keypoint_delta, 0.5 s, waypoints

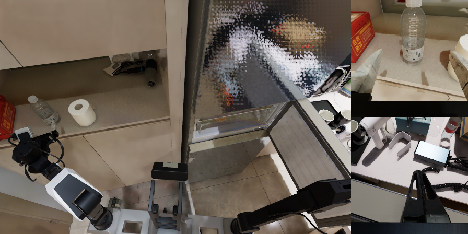R 770 674 203, 73 57 38, 46 0 -89, 0. L -564 651 397, -41 7 91, 91 2 41, 100. Camera 1048, 0 82 57, 100 1 0

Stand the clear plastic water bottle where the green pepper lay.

R500500500500500500500500500 L494504506503499503495501497
